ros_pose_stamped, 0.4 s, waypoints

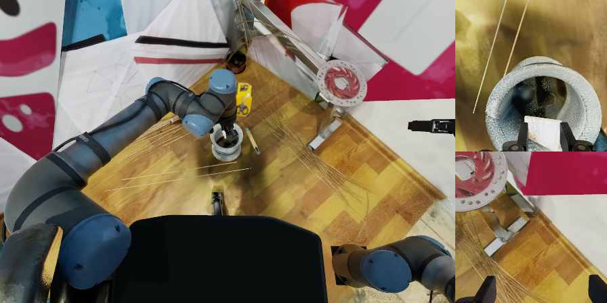R 382 -544 425, 49 -2 -87, -1 -100 1, 88. L 486 15 172, 0 0 -100, 87 50 0, 34. Camera 73 3 986, 37 1 -93, 1 -100 0
right_pose: {position: {x: 0.3821, y: -0.5440, z: 0.4247}, orientation: {x: 0.967, y: -0.005, z: 0.254, w: 0.008}}
right_gripper: {position: 0.0876}
left_pose: {position: {x: 0.4862, y: 0.0146, z: 0.1716}, orientation: {x: 0.500, y: 0.866, z: -0.001, w: 0.002}}
left_gripper: {position: 0.0338}

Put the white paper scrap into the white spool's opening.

left_pose: {position: {x: 0.4872, y: 0.0143, z: 0.0984}, orientation: {x: 0.500, y: 0.866, z: -0.001, w: 0.002}}
left_gripper: {position: 0.0240}
